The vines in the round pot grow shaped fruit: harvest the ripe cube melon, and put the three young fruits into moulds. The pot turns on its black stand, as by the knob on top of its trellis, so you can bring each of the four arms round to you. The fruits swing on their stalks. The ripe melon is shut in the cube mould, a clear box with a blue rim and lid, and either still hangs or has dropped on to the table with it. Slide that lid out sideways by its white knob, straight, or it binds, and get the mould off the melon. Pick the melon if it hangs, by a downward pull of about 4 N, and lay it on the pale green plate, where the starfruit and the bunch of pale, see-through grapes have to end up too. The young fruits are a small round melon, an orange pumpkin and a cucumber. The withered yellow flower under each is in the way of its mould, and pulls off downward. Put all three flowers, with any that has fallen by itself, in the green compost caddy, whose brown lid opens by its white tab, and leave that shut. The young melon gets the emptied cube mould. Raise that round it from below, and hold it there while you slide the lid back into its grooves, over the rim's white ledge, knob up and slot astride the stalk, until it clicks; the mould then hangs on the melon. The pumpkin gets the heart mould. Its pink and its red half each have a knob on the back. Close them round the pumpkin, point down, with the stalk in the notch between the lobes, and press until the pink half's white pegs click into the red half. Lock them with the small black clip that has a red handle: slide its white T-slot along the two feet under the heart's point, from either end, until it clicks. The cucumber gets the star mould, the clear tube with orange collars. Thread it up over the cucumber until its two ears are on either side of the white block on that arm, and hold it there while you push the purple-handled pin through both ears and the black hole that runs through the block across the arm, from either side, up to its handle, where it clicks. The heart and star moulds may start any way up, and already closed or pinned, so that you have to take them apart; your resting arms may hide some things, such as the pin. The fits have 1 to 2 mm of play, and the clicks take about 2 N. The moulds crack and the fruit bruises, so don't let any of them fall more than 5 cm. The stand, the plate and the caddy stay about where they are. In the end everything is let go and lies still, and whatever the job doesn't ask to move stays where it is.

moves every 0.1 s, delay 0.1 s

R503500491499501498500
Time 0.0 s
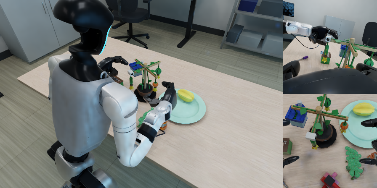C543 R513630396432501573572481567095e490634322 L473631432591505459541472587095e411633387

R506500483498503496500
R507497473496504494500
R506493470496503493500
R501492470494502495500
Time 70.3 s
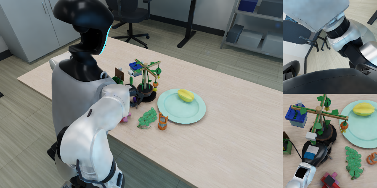C543 R461648309417535544550582528095e474570292 L491672414539589475590469530011e421634397

L500500499500500499487
L500500499500500499493
hold
hold
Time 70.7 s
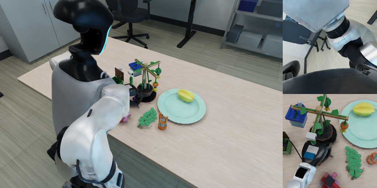C543 R461648309417535544549582528095e474570292 L491672414540589476590468530000e420634397

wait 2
L497500499500498500500
L495498499500496500500
L491498498500491500500
L489497498500488500500
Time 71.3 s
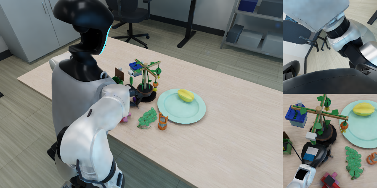C543 R461648309417535544550582528095e474570292 L489672414540588476589469534000e419634396

L492497500501490500500
L494496500502491499500
L493498500502492500500
L491499499501491500500
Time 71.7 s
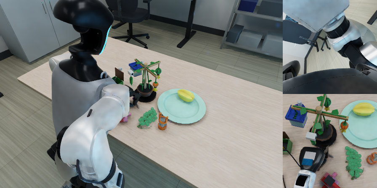C543 R461648309417535544550582528095e474570292 L486672413543588480584469545000e417635392

L495497500501494500500
L495498499501494500500
L494499499502493500500
L493500498501493500500
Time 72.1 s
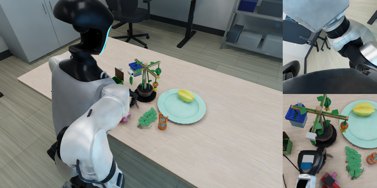C543 R461648309417535544550582528095e474570292 L484672412544588484580469552000e417635388

L496499499501496500500
hold
hold
hold
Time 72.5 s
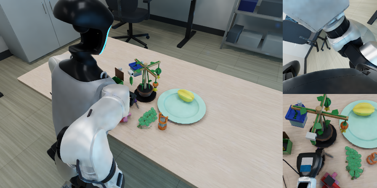C543 R461648309417535544550582528095e474570292 L482672412545589487577469556000e416635386

hold
hold
hold
hold
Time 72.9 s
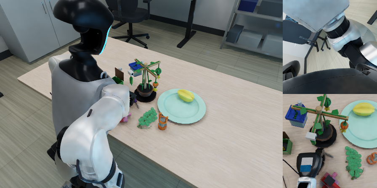C543 R461648309417535544550582528095e474570292 L482672412545589487577469556000e416635386

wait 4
L501497500500501499500
L502494500500502499500
L503492500499503499500
L504495500499506500500
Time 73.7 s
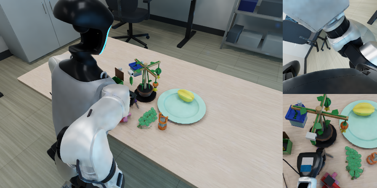C543 R461648309417535544550582528095e474570292 L483671412546588487577468555000e416635386

L507498501498508499500
L509499501497510499500
L507501501497509499500
L506501502497508499500
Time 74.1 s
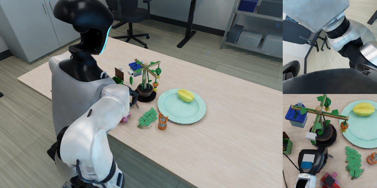C543 R461648309417535544550582528095e474570292 L485669412545587481582468547000e416634390

L507501502497508499500
L508501502497509499500
L507501503497508499500
L507502503496508499500
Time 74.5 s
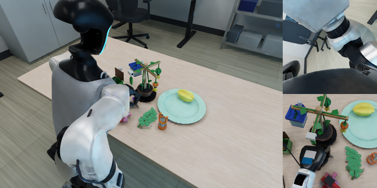C543 R461648309417535544550582528095e474570292 L488669412544586474586468539000e417634394

L507501504496508499500
L507501504497508499500
L505501504498505499500
L504502505
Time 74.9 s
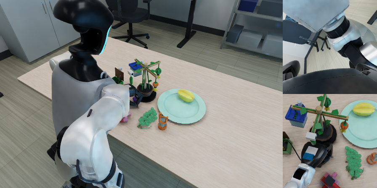C543 R461648309417535544550582528095e474570292 L491670412542584467589468531000e419633397

L504503506
L504503506
L503503505
L501503504
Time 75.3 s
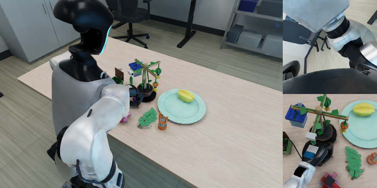C543 R461648309417535544550582528095e474570292 L491671412542584466590468530000e420634398

L501503503
L501502503
L502502503
L501503504
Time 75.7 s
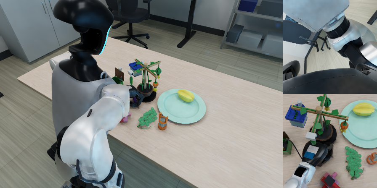C543 R461648309417535544550582528095e474570292 L492672412542584466590467530000e421634398

L501505503
L500500500500500500500
L500500500
hold
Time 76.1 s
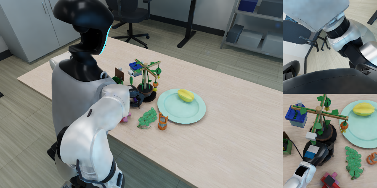C543 R461648309417535544550582528095e474570292 L492672412543583466589466529000e422634398

L500500503
L499500503
L499500503
L499501503
L500503503
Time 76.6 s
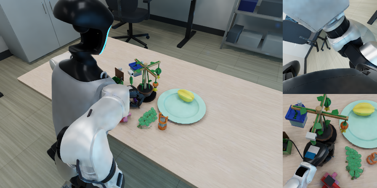C543 R461648309417535544550582528095e474570292 L492672412543583465589466529000e421634398

L499504503
L497504503500498500500
L494504502500496501500
L493504502499494501500
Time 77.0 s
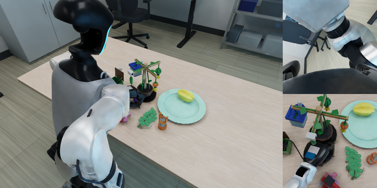C543 R461648309417535544550582528095e474570292 L493672412545583466589464529000e421634398

L491504502499494502500
L491504503499494502500
L490504503500493503500
L492504504500495503500
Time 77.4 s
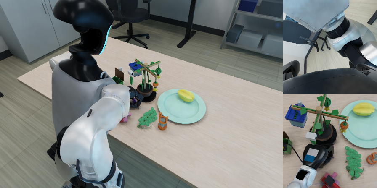C543 R461648309417535544550582528095e474570292 L491672411547582468587463534000e420634396

L494504504500497503500
L496504505499498502500
L496505505500498502500
L500500500500500500500
hold
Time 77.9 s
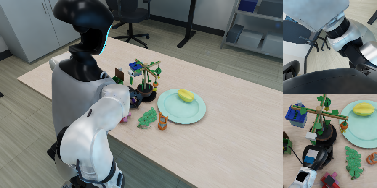C543 R461648309417535544550582528095e474570292 L491672411548582469586463536000e419634395

hold
hold
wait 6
L500501501
L500502501
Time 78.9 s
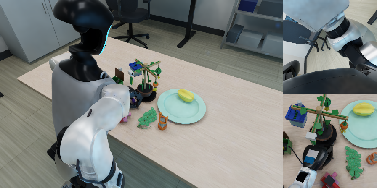C543 R461648309417535544550582528095e474570292 L491672410548582469586464536000e419634395

L497502501500498500500
L494502502500497500500
L492502502500496500500
L491502502500496501500
L490502503500495501500
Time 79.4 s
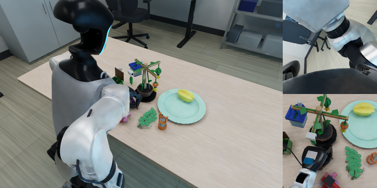C543 R461648309417535544550582528095e474570292 L489672410549582470585463538000e419634394

L490502503500495501500
L491502503501495500500
L493501503501495499500
L493502503501495499500
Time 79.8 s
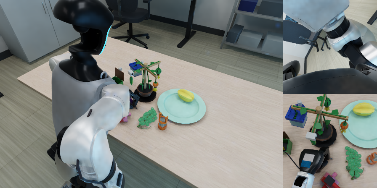C543 R461648309417535544550582528095e474570292 L486673411550582472583464543000e417634392

L492503503501495500500
L491503502501495501500
L490503502501495501500
L490503502501495501500
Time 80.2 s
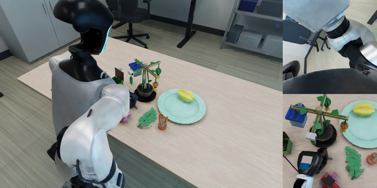C543 R461648309417535544550582528095e474570292 L485673411552582475580463546000e415634391

L490505502500496501500
L492505502500497502500
L494505501
L494505501500498502500
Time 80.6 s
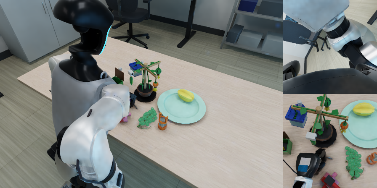C543 R461648309417535544550582528095e474570292 L483673412554581477579462549000e415634390

L494505501
L500500500500500500500
hold
hold
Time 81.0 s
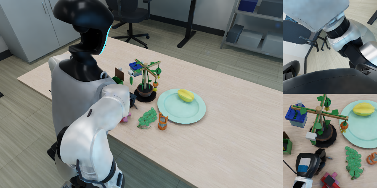C543 R461648309417535544550582528095e474570292 L483673412554581477578462549000e414634390

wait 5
L498498501
L497495502
L497489506499500500514
L498484510498501498510
L499482514497502498520
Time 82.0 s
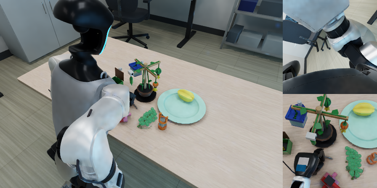C543 R461648309417535544550582528095e474570292 L482672413552582476579464549001e413633391

L499483516497503497517
L501486515497503497520
L501490513498503497516
L501493510498502498513
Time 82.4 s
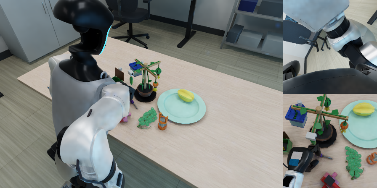C543 R461648309417535544550582528095e474570292 L481668418552581472581465548015e411632394

L499495510498501498510
L499495508499501498507
L499495509499501498509
L500495509499501498508
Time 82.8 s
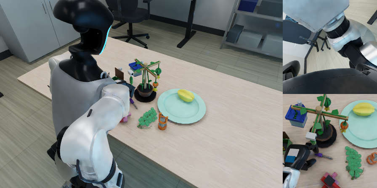C543 R461648309417535544550582528095e474570292 L480667420552580468581466547021e411631397

L500495509500501498507
L501496506500500498506
L501497504501500499505
L501497503501500499505
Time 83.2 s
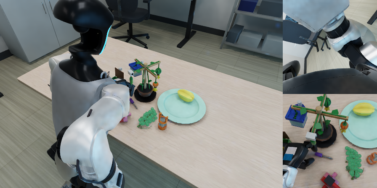C543 R461648309417535544550582528095e474570292 L480666422552579467582466547023e411630398

L501497503501500498505
L501497503501500498505
L502497503501499498505
L502496503
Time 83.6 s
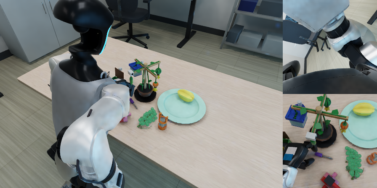C543 R461648309417535544550582528095e474570292 L480667422551579466582467547024e411630398

L502496503
L502496503
L502496503
L502496502
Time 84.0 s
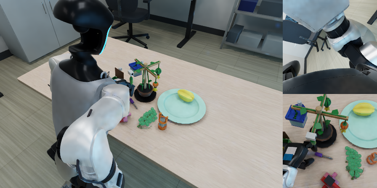C543 R461648309417535544550582528095e474570292 L480667422552579467581467547024e411630398

L502496503
L502496503
L502496503
L502496502
L502496503
L502497502
L502497501
L501497501
L501497501
L501497501
L501497501
L501498502
L501498501
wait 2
L502501500500501501500
L504503499499502502500
L505505497498502503500
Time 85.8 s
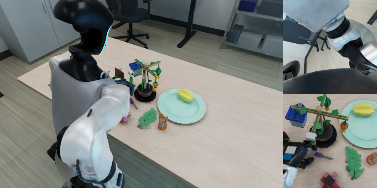C543 R461648309417535544550582528095e474570292 L480666423552579467581466547024e411630398

L505507496497502503500
L505507496497502503500
L505507496497502503500
L505507495
